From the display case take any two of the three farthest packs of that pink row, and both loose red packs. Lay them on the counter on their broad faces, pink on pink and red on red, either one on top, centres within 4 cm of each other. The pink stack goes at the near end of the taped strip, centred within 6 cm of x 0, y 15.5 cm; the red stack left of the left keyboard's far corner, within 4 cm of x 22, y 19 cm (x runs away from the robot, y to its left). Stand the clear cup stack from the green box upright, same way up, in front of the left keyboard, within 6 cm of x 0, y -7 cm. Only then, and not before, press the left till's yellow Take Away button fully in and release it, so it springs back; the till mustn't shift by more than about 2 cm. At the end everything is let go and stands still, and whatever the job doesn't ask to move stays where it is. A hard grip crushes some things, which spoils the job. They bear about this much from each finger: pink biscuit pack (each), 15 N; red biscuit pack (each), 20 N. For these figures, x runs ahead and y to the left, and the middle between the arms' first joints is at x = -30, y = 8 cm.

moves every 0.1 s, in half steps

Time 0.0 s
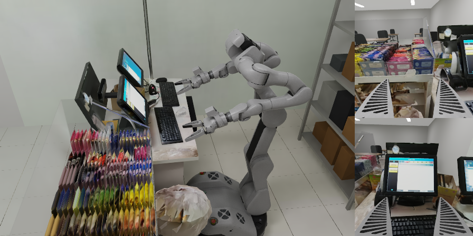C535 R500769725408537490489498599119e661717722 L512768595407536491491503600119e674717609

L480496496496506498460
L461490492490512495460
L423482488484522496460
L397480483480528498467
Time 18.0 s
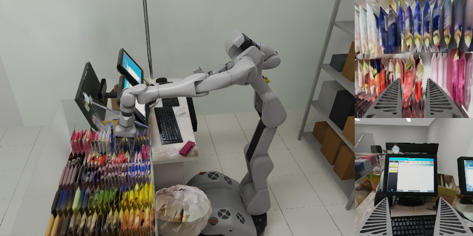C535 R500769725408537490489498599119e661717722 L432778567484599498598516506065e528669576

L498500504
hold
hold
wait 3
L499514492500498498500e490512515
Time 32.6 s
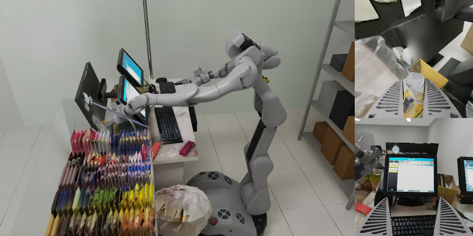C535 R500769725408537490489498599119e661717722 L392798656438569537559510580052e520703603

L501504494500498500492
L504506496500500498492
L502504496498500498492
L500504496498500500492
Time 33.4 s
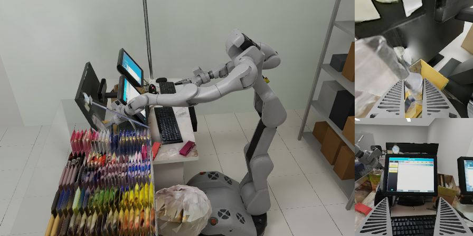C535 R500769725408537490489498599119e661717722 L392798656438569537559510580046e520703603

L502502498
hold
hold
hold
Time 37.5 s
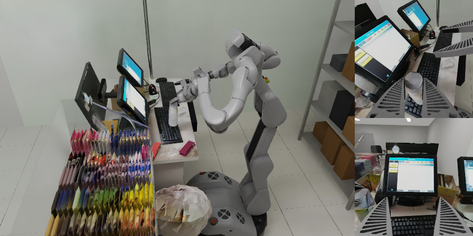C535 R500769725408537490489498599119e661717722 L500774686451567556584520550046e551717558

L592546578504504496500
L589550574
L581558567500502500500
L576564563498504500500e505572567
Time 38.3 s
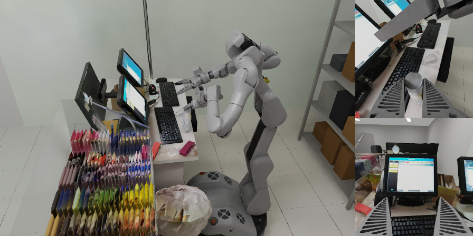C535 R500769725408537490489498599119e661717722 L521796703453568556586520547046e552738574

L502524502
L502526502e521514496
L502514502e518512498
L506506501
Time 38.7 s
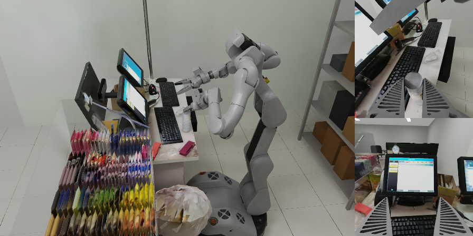C535 R500769725408537490489498599119e661717722 L520800703453568556585520548046e554740573

L508502501
L508502501
L508502501
L508502501
L508502501
L508502501
L508502501
L508502501
L508502501
L508502501
L508502501
L506502501500502498518
L506502501500502498518
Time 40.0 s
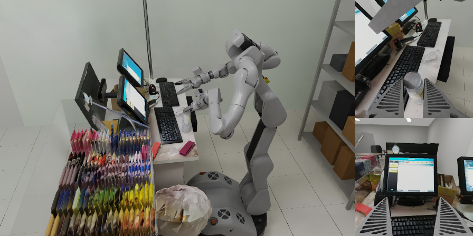C535 R500769725408537490489498599119e661717722 L520800703453568556586519548056e554740573

L504500500500500500512
hold
L502496502
L502496502
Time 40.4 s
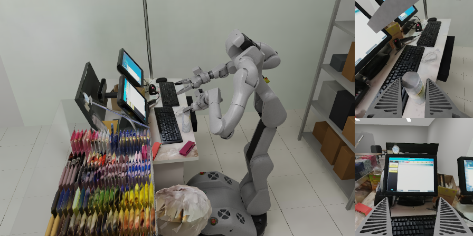C535 R500769725408537490489498599119e661717722 L521800703453568556586520548062e554739573

hold
L504478496504500502500
L509460489508500505500
L510438481511500509500
L515424477515500514500
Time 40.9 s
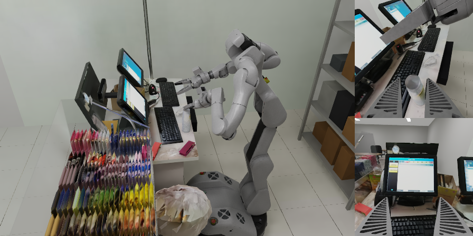C535 R500769725408537490489498599119e661717722 L523791701450562560585521548062e557737568

L516436482515500512500e550486451
L514452483511500507500e549490459
L515482490
L506494497
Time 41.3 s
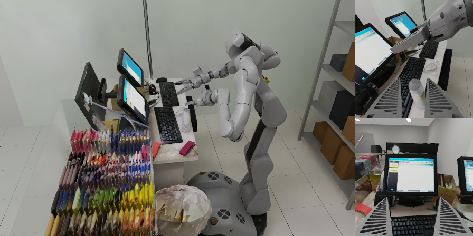C535 R500769725408537490489498599119e661717722 L525783698447556564584522550062e564735561

hold
hold
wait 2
R480496496498496500460
R463490492496490502460
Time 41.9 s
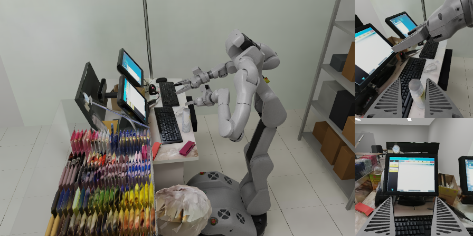C535 R498769724408538488487498599088e659722723 L525783698447556564584522550062e564735561

R430478474491480505460
R408474458487472507475
R396478438485466506483
R395484428485464506500
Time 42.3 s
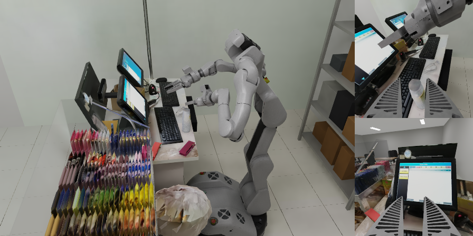C535 R482767715412533467467507594049e640745732 L525783698447556564584522550062e564735561

R398494423486462502500
R402500421486464500500
R406502419488466499500
R411504410486464497500
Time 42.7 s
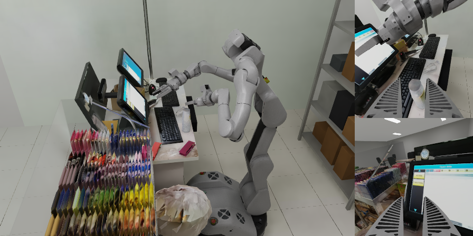C535 R466769700422530445448516584049e614760742 L525783698447556564584522550062e564735561

R413502410487464495500
R411498412487464493500
R412494418489466491500
R409490428489470491500
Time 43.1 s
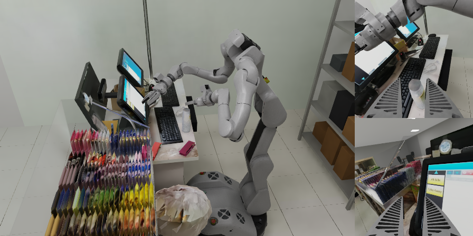C535 R451772682441529425430528566049e582763747 L525783698447556564584522550062e564735561

R426490456492480495500
R442492480494488499500
R471496491498494502500
R486498498
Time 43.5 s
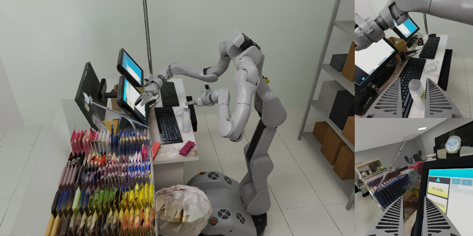C535 R440771675450527418424532557049e565760746 L525783698447556564584522550062e564735561

hold
hold
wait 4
R491506505
R482510514
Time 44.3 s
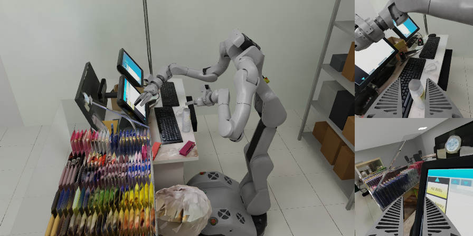C535 R440772675450527418424532556049e564760746 L525783698447556564584522550062e564735561

R476512520
R476510518
R478510516
R482508514
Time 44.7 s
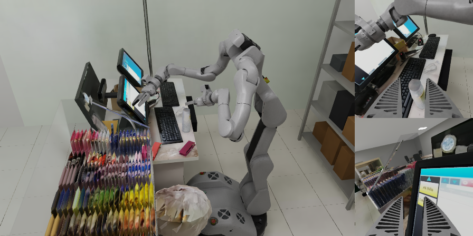C535 R436774679451526417423532556049e560758747 L525783698447556564584522550062e564735561

R487506511
R489504509
R491504509
R493504509
R493504509
R493504509
R493504509
R493504509
R493504509
R493504509
R493504509
R493504509
R493504509
R504496500
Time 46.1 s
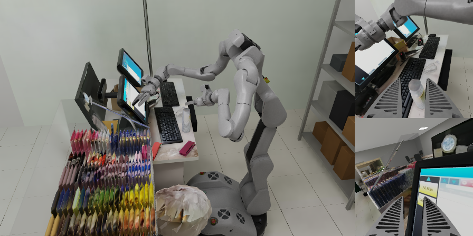C535 R436774679451526417423532555048e560758747 L525783698447556564584522550062e564735561

R515490490
R536478488
R549470489
R564464503
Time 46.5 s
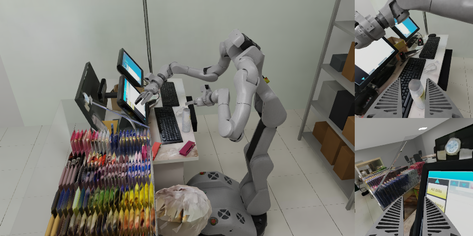C535 R442769677450527418423531557048e566760747 L525783698447556564584522550062e564735561

R571464514
R557476514
R541486510
R519494508
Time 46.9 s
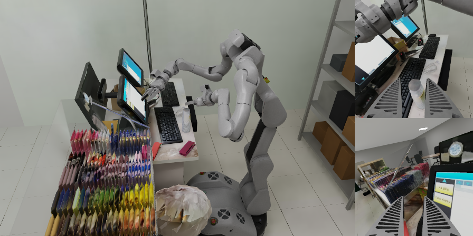C535 R452764679450527418423531556048e573761750 L525783698447556564584522550062e564735561

R508498505
hold
hold
hold
hold
